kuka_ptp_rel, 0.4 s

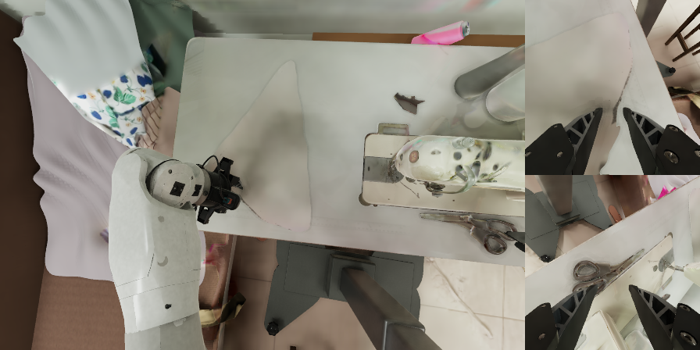R joints -81 -40 63 -130 -40 -12 76, 329 -109 78, 27 37 -89, 45 77 45, 51. L joints 28 -24 -16 -46 -10 -42 -84, 377 498 31, -9 -31 -94, -95 32 -1, 33. Camera 380 379 599, 9 9 -99, 7 -99 -9

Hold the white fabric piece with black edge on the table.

R: PTP_REL {A1 3.66, A2 -1.16, A3 -7.64, A4 4.70, A5 -3.59, A6 0.21, A7 -4.07}
R: GRIP(50.6)
L: PTP_REL {A1 -4.17, A2 0.28, A3 7.87, A4 0.11, A5 -2.51, A6 -0.34, A7 2.24}
L: GRIP(32.2)
